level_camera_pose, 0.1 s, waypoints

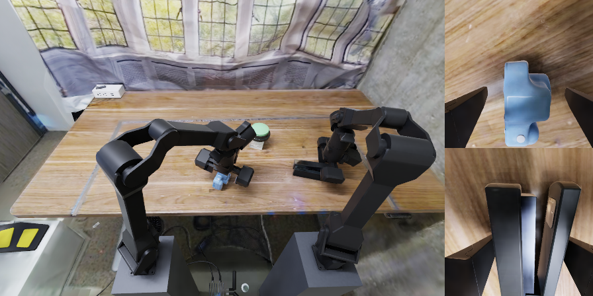R 360 610 462, -1 100 0, -21 0 -98, 61. L 1 595 432, -3 97 24, 91 12 -40, 86. Camera 629, 0 72 69, 100 0 0
R590652366499600500479500402061 L500649358497597524591512460086

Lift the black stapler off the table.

R590650365499600500479500402055 L500645358497597523591512460086
